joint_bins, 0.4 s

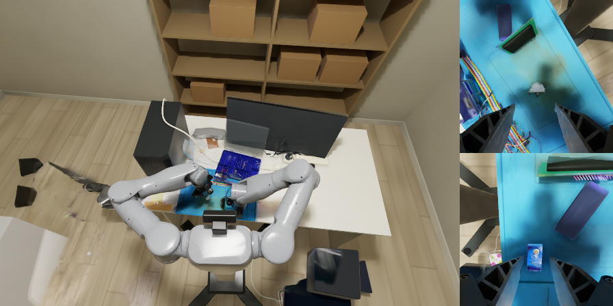R joints 16 -62 -48 -122 90 48 -7, 256 -82 28, 0 0 -100, 100 -9 0, 27. L joints 9 -38 3 -118 2 28 -75, 330 107 112, 4 -11 -99, -79 60 -10, 44. Camera -170 -42 1329, 52 1 -85, 1 -100 -1

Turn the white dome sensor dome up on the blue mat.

153 119 117 121 142 117 134 88 116 127 142 128 119 128 136 137
